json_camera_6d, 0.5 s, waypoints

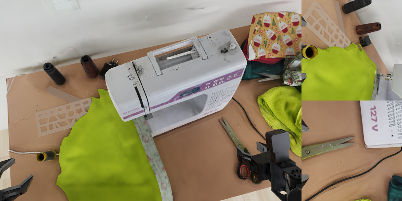R 317 157 729, -13 -26 96, 97 -23 7, 62. L -377 202 660, 50 -52 69, 78 61 -11, 67. Camera 808, 0 -31 -95
{"right": {"position": [0.317, 0.157, 0.729], "rotation": [-0.202, -0.938, -0.281, 0.971, -0.230, 0.071], "gripper": 0.062}, "left": {"position": [-0.377, 0.202, 0.660], "rotation": [0.364, -0.592, -0.719, 0.783, 0.612, -0.108], "gripper": 0.067}}

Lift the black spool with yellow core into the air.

{"right": {"position": [0.316, 0.158, 0.729], "rotation": [-0.207, -0.938, -0.278, 0.969, -0.235, 0.071], "gripper": 0.062}, "left": {"position": [-0.347, 0.186, 0.714], "rotation": [0.267, -0.482, -0.834, 0.808, 0.584, -0.079], "gripper": 0.064}}
